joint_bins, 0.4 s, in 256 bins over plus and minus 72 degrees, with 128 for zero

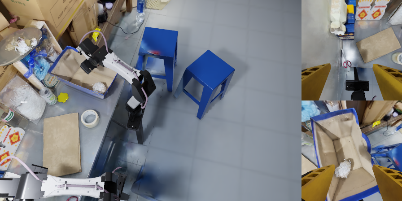R joints -25 69 70 -54 6 -1, 279 -377 239, 50 -34 -80, -46 -88 9, 85. L joints 14 77 98 -84 6 12, 270 279 306, 46 1 -89, 2 -100 0, 94. Camera -197 234 1183, 10 -43 -90, -97 -23 0

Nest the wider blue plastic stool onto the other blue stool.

91 131 129 131 126 122 254 128 128 128 128 128 128 255
